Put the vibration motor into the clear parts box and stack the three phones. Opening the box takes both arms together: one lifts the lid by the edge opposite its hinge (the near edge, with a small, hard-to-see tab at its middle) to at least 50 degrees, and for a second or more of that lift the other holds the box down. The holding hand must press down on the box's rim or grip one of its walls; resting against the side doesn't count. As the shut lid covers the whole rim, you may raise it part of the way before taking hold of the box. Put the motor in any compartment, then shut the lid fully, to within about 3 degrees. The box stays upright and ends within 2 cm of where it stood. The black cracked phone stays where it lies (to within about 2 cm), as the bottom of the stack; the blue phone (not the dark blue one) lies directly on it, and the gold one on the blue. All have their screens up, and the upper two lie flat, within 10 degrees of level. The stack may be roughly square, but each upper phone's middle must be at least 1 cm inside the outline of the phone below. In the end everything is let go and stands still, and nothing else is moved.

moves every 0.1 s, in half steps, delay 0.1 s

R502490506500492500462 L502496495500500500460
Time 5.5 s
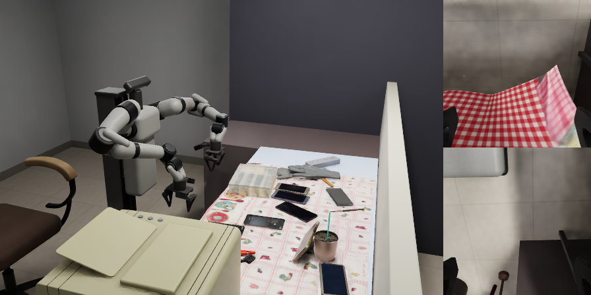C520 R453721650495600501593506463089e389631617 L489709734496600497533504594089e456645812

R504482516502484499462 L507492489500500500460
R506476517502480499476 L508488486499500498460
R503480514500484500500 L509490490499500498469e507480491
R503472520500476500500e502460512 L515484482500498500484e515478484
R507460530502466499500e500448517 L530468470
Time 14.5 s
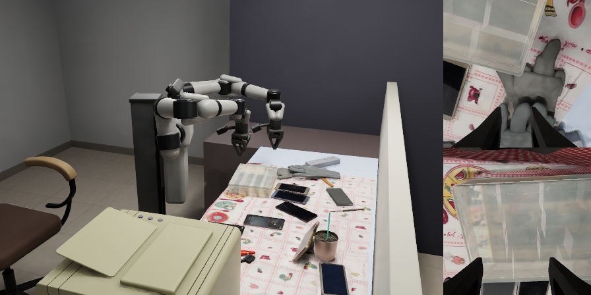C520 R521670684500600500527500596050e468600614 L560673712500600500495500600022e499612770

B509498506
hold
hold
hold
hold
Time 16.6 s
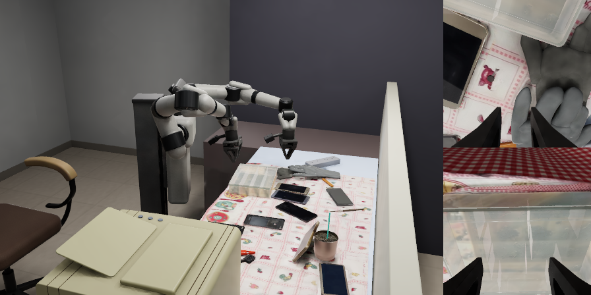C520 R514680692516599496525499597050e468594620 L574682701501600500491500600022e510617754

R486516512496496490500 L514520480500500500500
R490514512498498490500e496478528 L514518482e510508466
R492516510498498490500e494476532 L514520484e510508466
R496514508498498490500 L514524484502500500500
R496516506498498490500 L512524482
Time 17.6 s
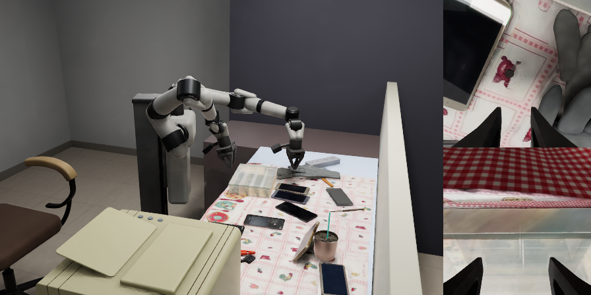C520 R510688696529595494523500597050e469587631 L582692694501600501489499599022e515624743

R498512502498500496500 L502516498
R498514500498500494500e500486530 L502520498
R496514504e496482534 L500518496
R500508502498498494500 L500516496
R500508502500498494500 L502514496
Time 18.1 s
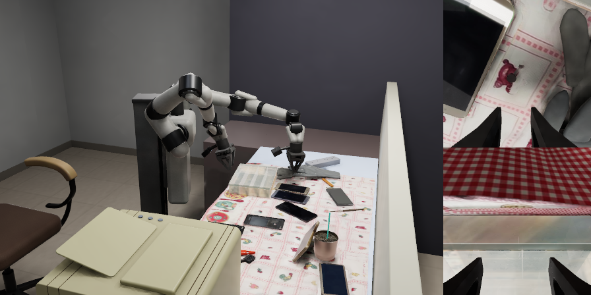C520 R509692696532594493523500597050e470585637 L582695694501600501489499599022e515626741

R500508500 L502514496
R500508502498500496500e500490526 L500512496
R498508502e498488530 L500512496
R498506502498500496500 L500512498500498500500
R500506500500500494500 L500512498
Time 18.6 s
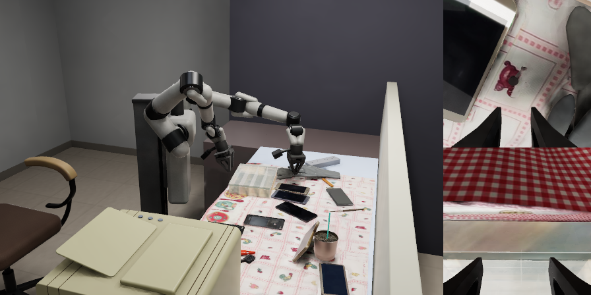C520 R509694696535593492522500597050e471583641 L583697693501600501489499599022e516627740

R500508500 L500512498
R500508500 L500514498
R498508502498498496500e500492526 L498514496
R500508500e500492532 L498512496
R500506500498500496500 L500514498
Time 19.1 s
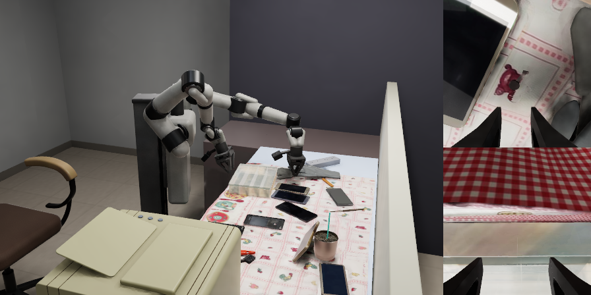C520 R509696696537592492523500597050e472583645 L583699693501600500489500599022e516628740

L500510500
L498506496
hold
hold
R502504500 L500506498
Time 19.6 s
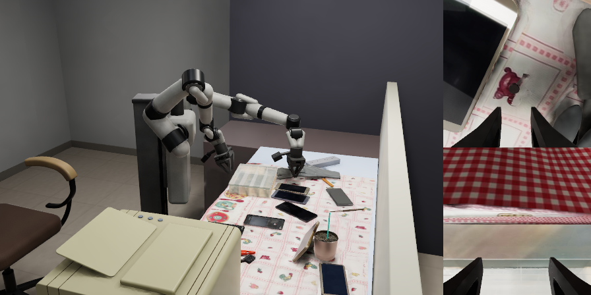C520 R509696696539592491523500597050e472582647 L583701693501600501489499599022e516629740

R502508498 L500510498
R500510498 L500512500
R500508500 L500512498
R500508502e500496518 L500512496
R502508500e500496520 L500512498
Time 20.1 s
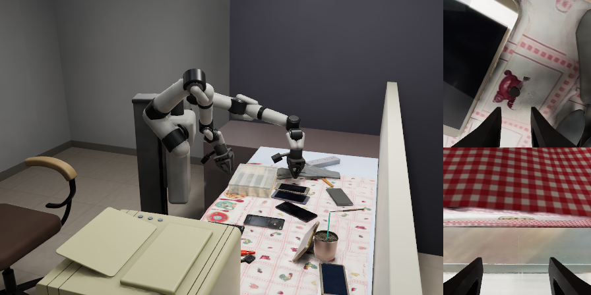C520 R509698696539592491523500597050e473582649 L583702693501600501489499599022e516630740

R504508498 L500512500
R506504500 L500512500
R504506498 L500512500
R502508498 L500512500
R504508498 L500512500
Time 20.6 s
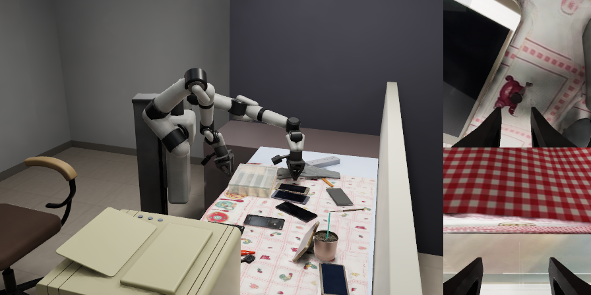C520 R509700696539592491523500597050e474582651 L582705693501600500489500599022e517631740

R504508500e502498516 L500512500
R504504502e498496516 L500512500
L500514500
L500514500
L500514500
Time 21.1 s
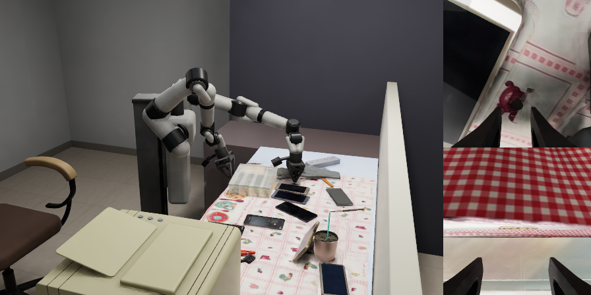C520 R510701695539592491523500597050e475582654 L582707693501600500489500599022e517632740

L502512502
L502512500
Re492494512 L500512500
Re490494514 L498512498
L500510500
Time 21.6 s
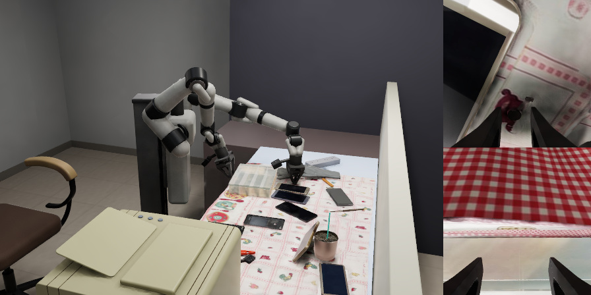C520 R510701696538592491523500597050e474582654 L582710693500600501489499599022e517633739

L500512500
L500514500
L500500500
L500500500
hold
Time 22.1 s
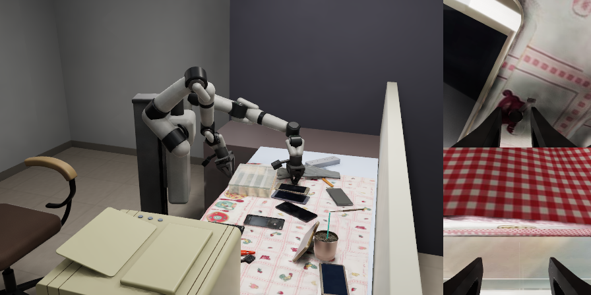C520 R510701696539592491523500597050e474582655 L583710693501600500489500599022e517634739

hold
R504500500
R508500498
R510500498 L500500502
R506500500
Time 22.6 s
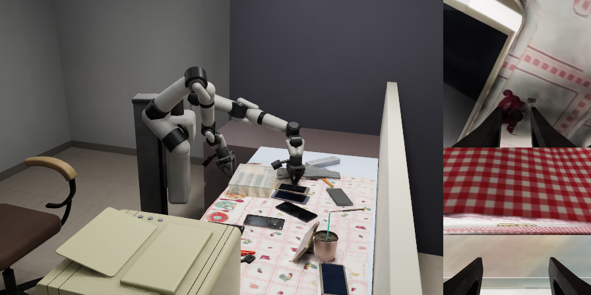C520 R511701695539592491523500597050e474582655 L583710693501600500489500599022e517634739

hold
hold
R500500502500498500464 L500500502500502500478
R500500500500500500464 L500500502500502500478
R500500500500500500477 L500500500500500498491
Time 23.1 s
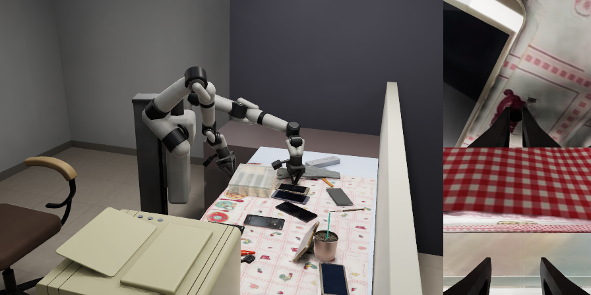C520 R512701695538592491523500597034e474582655 L583710693501600500488500599009e517634739

R500498500500500500485 L500500500500500498492
R500498500500500500485 L498498496500502500492
R500500500500500500485
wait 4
L500488498
L500476500
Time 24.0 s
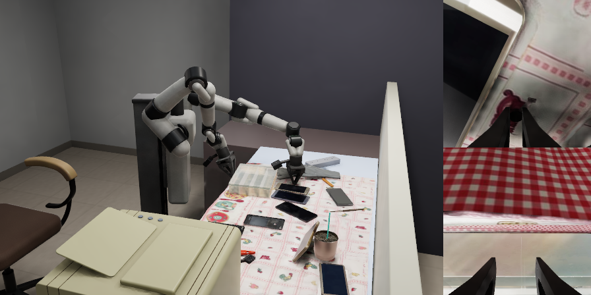C520 R512701695538592491523500597030e474582655 L583710693501600501489499599009e517634739

L500466500498500500492
L504460502
L504472502
L500474500
L496470500498502498492
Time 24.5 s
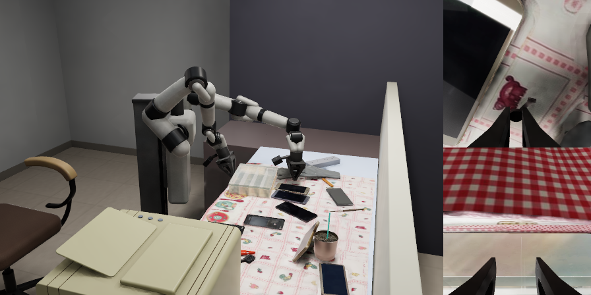C520 R512701695538592491523500597030e474582655 L583705693500600499488501599009e517631740

Re492496512 L498462504
Re492494514 L500462506
L498462506498500498492
L498462504
L500470504
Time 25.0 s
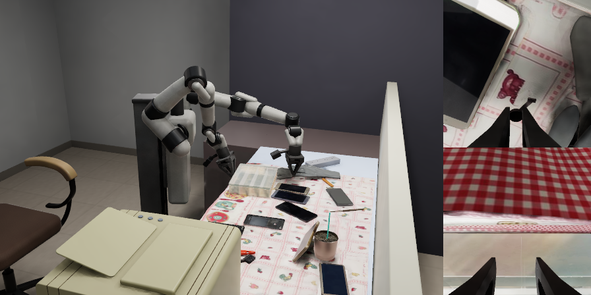C520 R512701695538592491523500597030e473581656 L581698693500600497490503599009e515627744

L494476508498502498492
L488476512496502500492
L488474518494500498492
L490472516494500498492e488486540
L488472514494500498492
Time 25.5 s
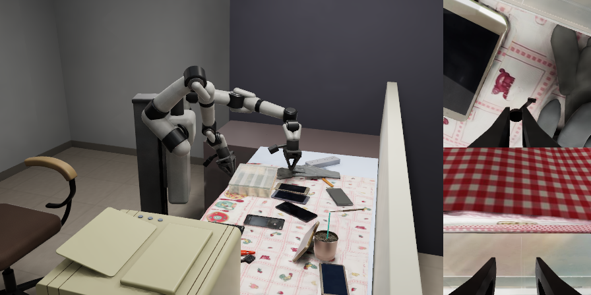C520 R512701695539592491523500597030e473581657 L578693696500600494491506599009e514624749

Re492496512 L488472514494500498492
Re492496512 L486476518494500498492
L490474512494500498492
L490474512494500498492
L486474512494500498492
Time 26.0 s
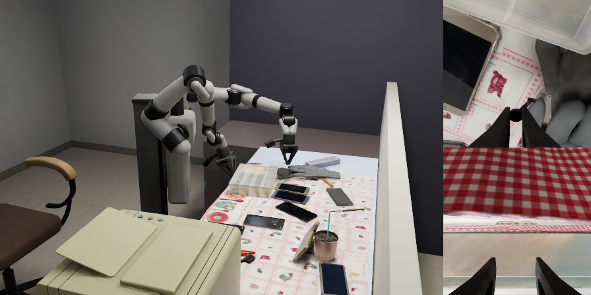C520 R512701695539592491523500597030e472581658 L575688700500599489492511599009e511621757

L484474514494500500492
L486474516494500500492
L486476516494500498492
L484476514494502498492
L484474512492502498492
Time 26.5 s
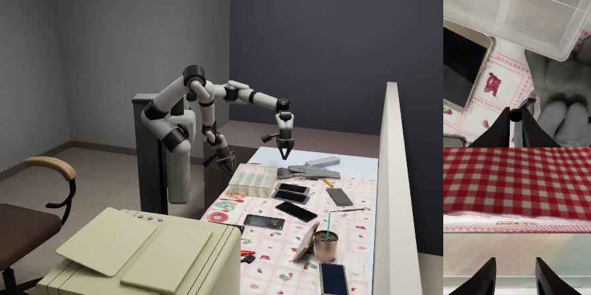C520 R512701695539592491523500597030e472581658 L571684704500599485492515599009e507617763

Re492496512 L484476512494502498492
R500496500500500502490e486494506 L482482516492502500492
R498492500500500504490 L480484514490502500492
R498490500502500506490 L478488518490502500492
R500488498500500506490 L476488518490504498492
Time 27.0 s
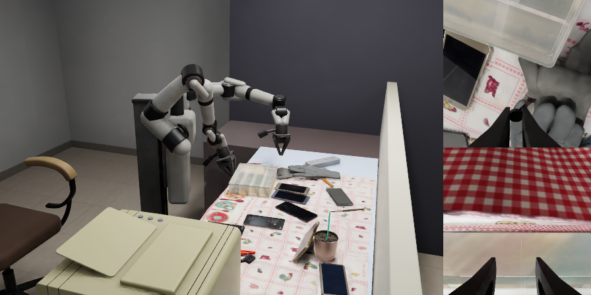C520 R511700696537593492522500598030e470580659 L567680708500598478493522597009e502615769

R500488498500500506490 L478486518490502498492
R500490496500502506490 L480486520492502498492
R498492496 L486490516494502498492
R500488496500502506490 L484496516492504498492
R500484498500500508490 L480500516490504498492
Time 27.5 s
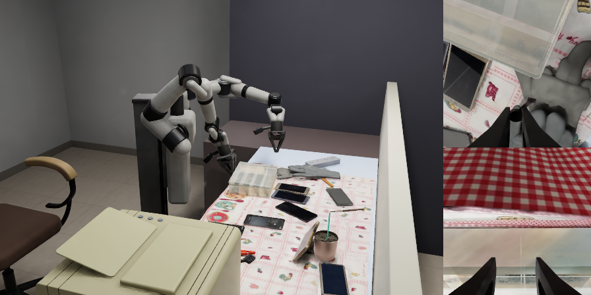C520 R511698696532594493523499597030e468579655 L562678712500595470495530595009e497613776

R502482498500500508490 L480504522490502500492
R502482498500500508490 L478506522490502500492
R502482498500500510490 L478506520488504500492
R502482498500500510490 L476504520488504500492e480514532
R502484498500502506490 L482506518490502500492e482514528
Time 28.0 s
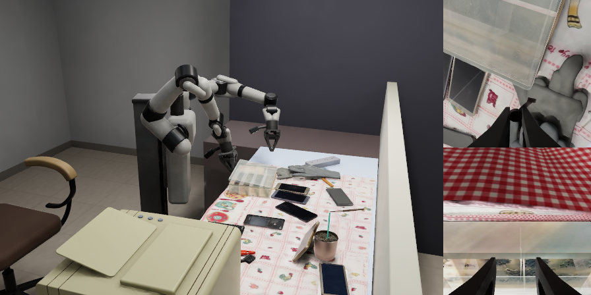C520 R511695695524597495522500598030e465579651 L557679717499592461497539592009e493614782

R504484498500502506490 L480506516490502500492
R504482498502502508490 L478504516490502500492
R506480498502502510490e502508468 L476502516488504498492
R508480498502502508490e506508468 L478504518488504498492
R508480498502502508490 L476506518488502500492
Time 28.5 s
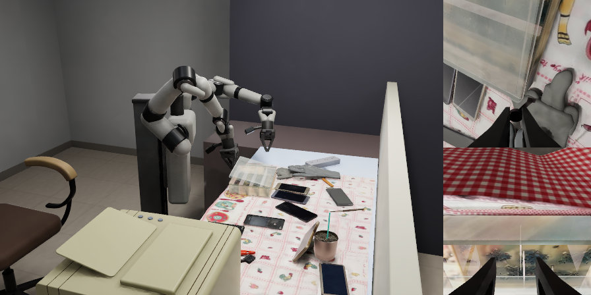C520 R511691695517598496522500598030e464580646 L552681722499588453499547588009e488617788

R506480498500500510490 L476506518488502500492
R508484498 L484502512490502500492
R508488498500502504490 L482504506490502500492
R504488498500502506490 L476506502488504498492
R506486496500502506490e506508478 L470508502488504498492
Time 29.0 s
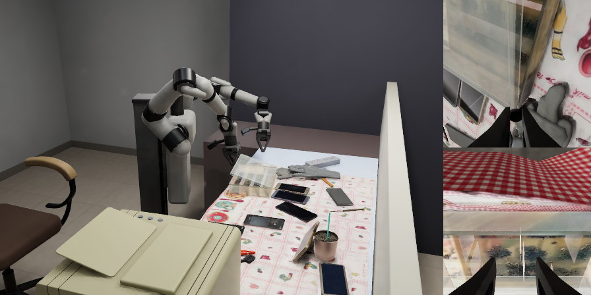C520 R512687695511599498521500598030e464581643 L547683725498583444500556583009e484619792

R506486496500502506490e508508478 L472510506488504500492
R506488496500502506490 L474508504488504500492
R506488498500502506490 L474508504488502500492
R504492498 L472508496488502500492
R504496496 L474508492490502498492
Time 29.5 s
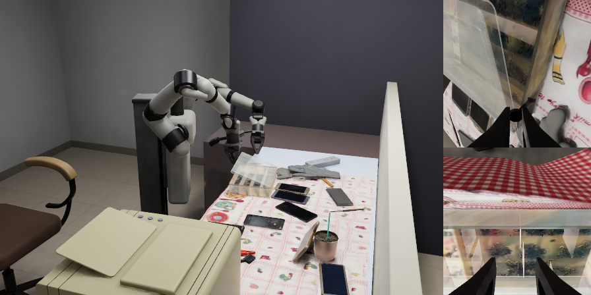C520 R513685695506600499522500598030e465582640 L540686726495576435502565576009e479621796

R502498496 L476508488490502498492
R502498498 L478508488488502498492
R502498496 L478510490488502498492
R502498496 L478510488490502498492
L478508488490500498492
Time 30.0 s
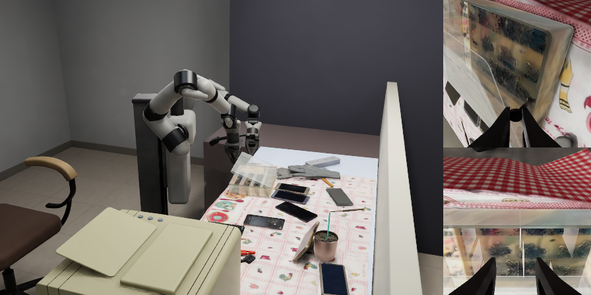C520 R513685695506600499522500597030e466582640 L533689723494570429504572570009e476623798

L486504492494500498492
L488506494494500500492
L486506490492502498492
L480510488492502498492
L482508488492502500492
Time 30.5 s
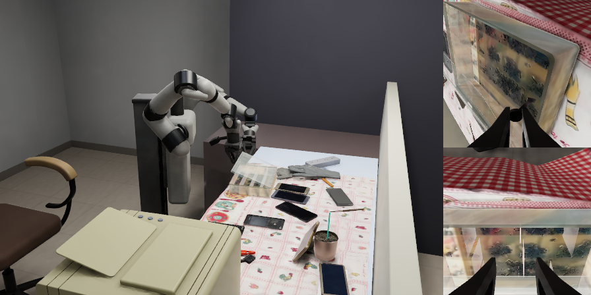C520 R513684695506600498523500597030e466582640 L529691721494565424506576565009e474624799

L486508490492500500492
L488506490494500498492
L490508492
L496508494e498516506
L500510494e500518506
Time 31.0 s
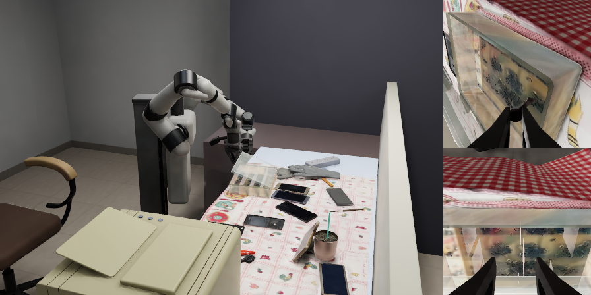C520 R513684695506600498523500597030e466582639 L526693720493561421506579561009e473626800

Re504504490 L496514496
Re504504490 L496512496
L498508494
L500506494
L500508498
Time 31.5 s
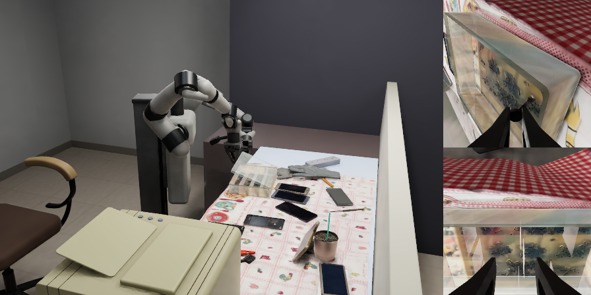C520 R513684695505600499523500597030e466582638 L526695719493561421505579561009e473628801

L500508498
L500510498
L502510498
L502510498
L502512498
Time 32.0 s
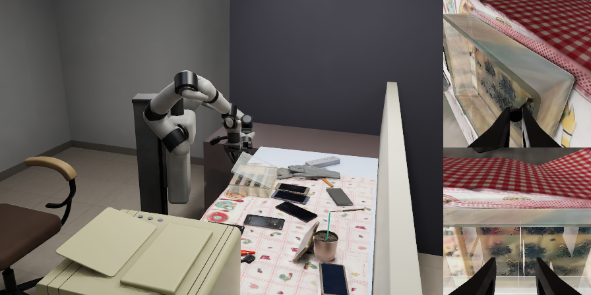C520 R514684695505600498523500597030e466583638 L526697719493561421506579561009e473629801

L502514498
L502516500
L502514504
L502514504e498512504
L502514506e498512504
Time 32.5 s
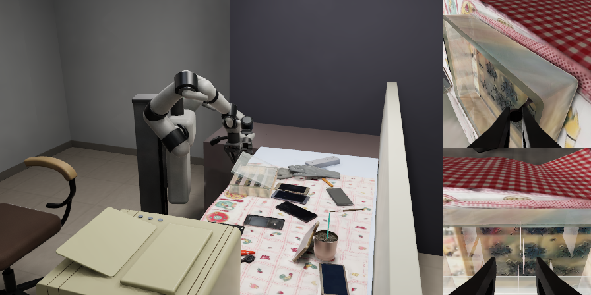C520 R514684695506600498523500597030e466583638 L526697718493560420506580559009e474630801

L496514504
L498510506
L498510506
L498510508
L498510508
R502492502502500504490 L498510506
R504484500504500508490 L498510506
R504476500504498514490 L498510506
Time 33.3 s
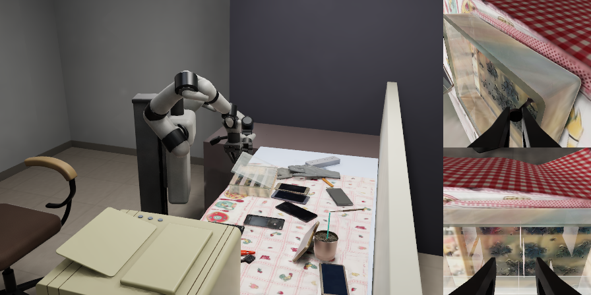C520 R514684695505600499523500597030e467583638 L526698717493559420507580559009e474632801

R506474500504500518490 L498510506
R506474498504500520490 L498510506
R506472498504502520490 L498510506
R508472498506502520490 L498510506
R510470496506500522490 L498510506
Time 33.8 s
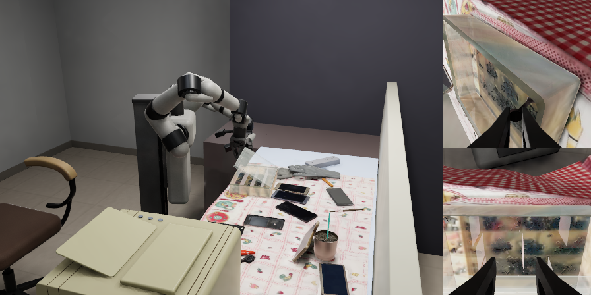C520 R517677694491600502522500597030e470585635 L526698717493560420507580559009e474632801

R514470496506500522490 L498510506
R514470496506500522490 L498510506
R516470496504500524490 L498510506
R516472496504500524490 L498510506
R518474496504500522490 L500510506
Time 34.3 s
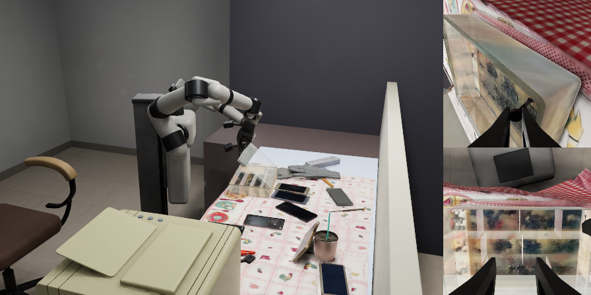C520 R521669693473596507523500597030e477589634 L526698717493560420507580559009e474632801

R518476496504498522490 L498510506
R518478496504498520490 L498510506
R518480496504498520490 L500510506
R516482496504498518490 L500510506
R516484496504498518490 L500510506
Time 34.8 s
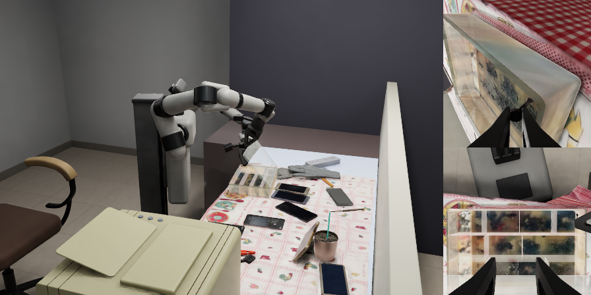C520 R526662692457590510523500597030e485594634 L526698717493560420507580559009e474632801

R514486496504498516490 L500510506
R512488496504498514490 L500510506
R504494498502498508490e506492528 L500510506
L500510506
L500510506
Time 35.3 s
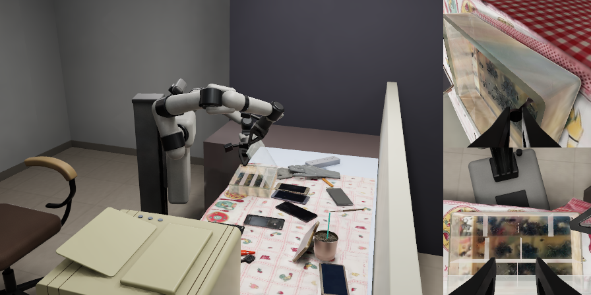C520 R530660691447584514523499597030e489596636 L526698717493560420507580559009e474632801

R496500504 L500510506
R496500504 L500510506
L500510506
L500510506
L500510506
L500510506
L498492504512502500492
L496476500520502500492
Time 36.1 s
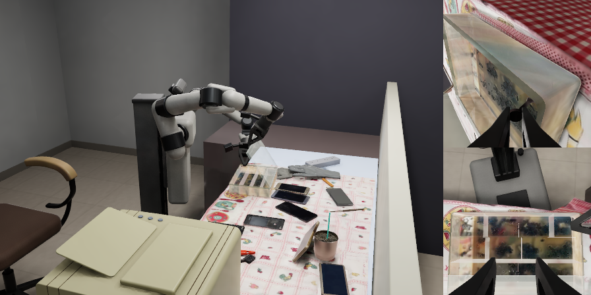C520 R530660691447584513523500597030e489596637 L526698717493560421506580560009e474631801

L496474496526504496492
L498474488526506494492
L496484482528506494492
L496490478530508494492
L496494476530508494492
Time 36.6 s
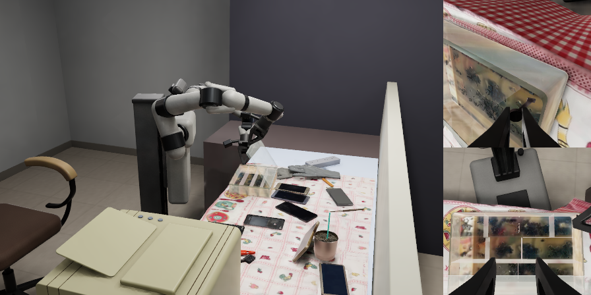C520 R529660691447584513523500597030e489596637 L524696718492579439509561579009e474626800

L502496476530506492492
L500502478526506494492
L500506480522506494492
L500514484516504494492
L500518486512502496492
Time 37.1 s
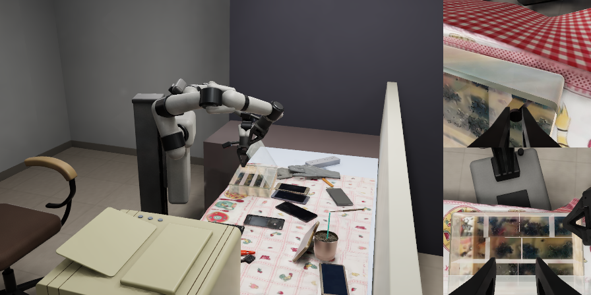C520 R529660691447584513523500597030e489596637 L524699715494592461515539591009e479625797

L500514490508502498492
L502514492508502496492
L504520496510502496492
L502512496506502498492
L498504494
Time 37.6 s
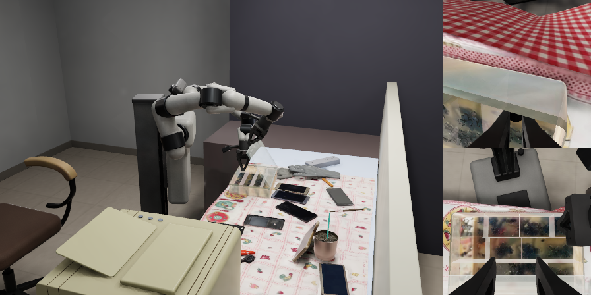C520 R529660691447584513523500597030e489596637 L524703714495595469517531593009e482626795

L498502498500500500514
L498502498500500500510
L498502498500500500507
L496502498
hold
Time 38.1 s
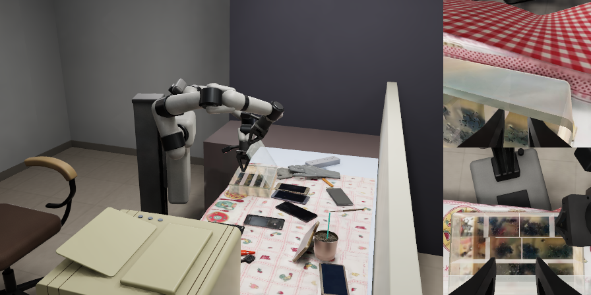C520 R529660691447584513523500597030e489596637 L524704713495595469517531593017e483626795

hold
L498480504
L498458510
L502430518
L504414524e468460506
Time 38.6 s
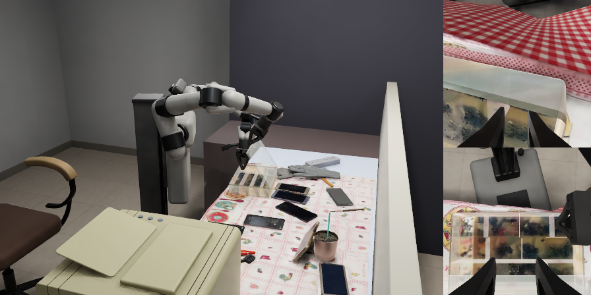C520 R529660691447584513523500597030e489596637 L523700715494595469516531594017e481624795

L514412540504498496500e462458508
L514422556506496498500
L522426572508492496500
L532426582510488494500
L526434574510490496500
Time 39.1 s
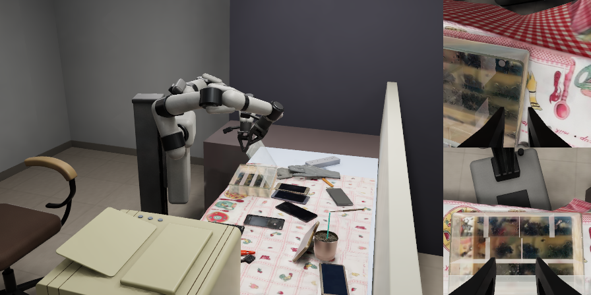C520 R529660691447584513523500597030e489596637 L526681728495596474514527595017e472615796

L522442562508492496500
L516456542504496496500
L514468526502496496500
L506482510
L504488502
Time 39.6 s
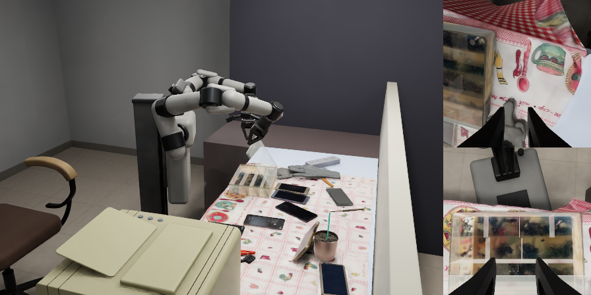C520 R529660691447584513523500597030e489596637 L530672740498598479509521597017e467610796

L502490500
L502490500
L502490500
L502490498
L502494500
L502496500
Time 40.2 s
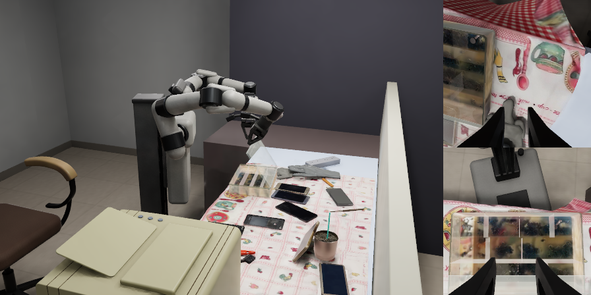C520 R529660691447584513523500597030e489595637 L530671740498598479509521597017e467609796

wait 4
R492508502498500494490
R484516504498500486490
R478518504496500482490
R488510502498500490490
R488510502498500490490
